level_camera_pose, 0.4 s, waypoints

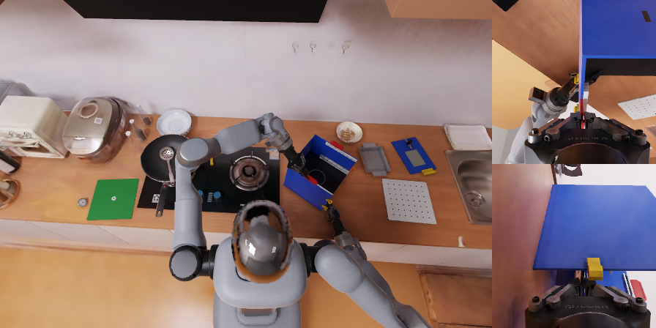R 367 1208 489, -23 -2 97, 0 -100 -2, 7. L 254 1049 521, 59 64 -49, 64 0 77, 6. Camera 1257, -2 87 49, 100 2 0
R592802372477498597500400498007 L564762380559564451564500577006

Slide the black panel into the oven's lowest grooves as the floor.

R592802372477499597500400499022 L564762380559564451563500577000
